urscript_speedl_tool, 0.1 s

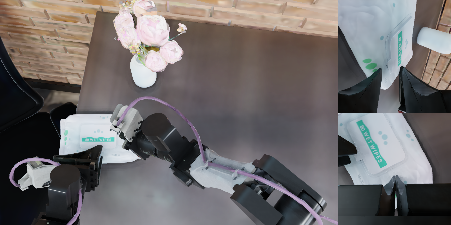R -108 1007 258, -78 50 38, 44 -1 90, 0. L -175 996 211, 1 59 81, 9 -81 58, 30. Camera 1056, 0 95 30, 100 0 0

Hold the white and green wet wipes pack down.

speedl(in_tool([0.000, 0.000, 0.000, 0.00, 0.00, 0.00]), a=5) # right
rq_move(255) # right
speedl(in_tool([0.000, 0.020, 0.019, 0.00, 0.00, 0.00]), a=5) # left
rq_move(168) # left
